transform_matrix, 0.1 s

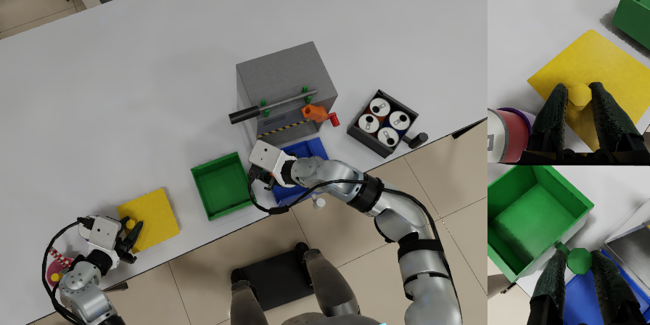R 372 -25 97, 44 44 -78, 73 -68 3, 22. L 352 281 77, 59 -50 -63, -65 -76 0, 20. Camera 175 81 869, 28 -10 -96, -33 -94 0
right matrix: 0.521 0.730 0.442 0.372 0.582 -0.683 0.442 -0.025 0.624 0.027 -0.781 0.097; gripper: 0.022
left matrix: 0.484 -0.647 0.589 0.352 -0.411 -0.763 -0.500 0.281 0.773 0.000 -0.635 0.077; gripper: 0.020

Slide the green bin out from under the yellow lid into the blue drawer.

right matrix: 0.529 0.719 0.452 0.366 0.555 -0.695 0.456 -0.050 0.642 0.009 -0.767 0.108; gripper: 0.000
left gripper: 0.000
